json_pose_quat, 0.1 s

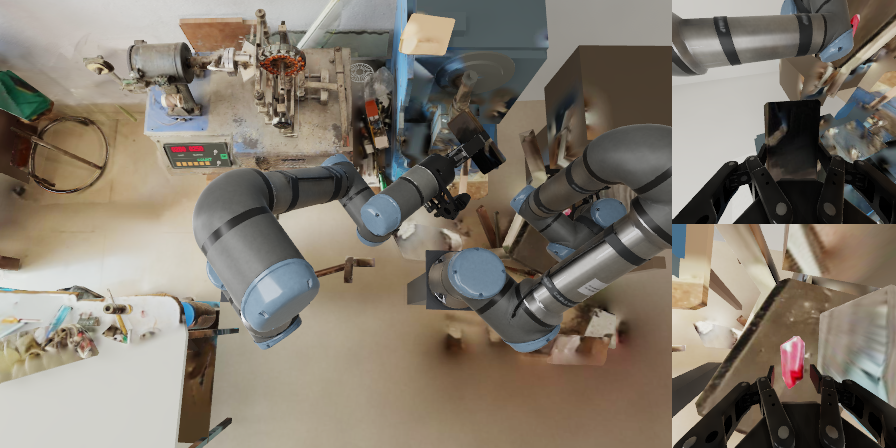R 205 -667 70, 14 -16 -98, 8 -98 18, 58. L 282 -267 500, 64 -71 -29, -3 35 -94, 77. Camera -113 -9 1434, 21 5 -98, 4 -100 -4
{"right": {"position": [0.205, -0.667, 0.070], "rotation": [0.085, 0.993, 0.046, 0.068], "gripper": 0.058}, "left": {"position": [0.282, -0.267, 0.500], "rotation": [0.273, -0.210, 0.774, -0.531], "gripper": 0.077}}

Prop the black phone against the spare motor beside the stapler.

{"left": {"position": [0.263, -0.279, 0.468], "rotation": [0.274, -0.195, 0.782, -0.525], "gripper": 0.037}}
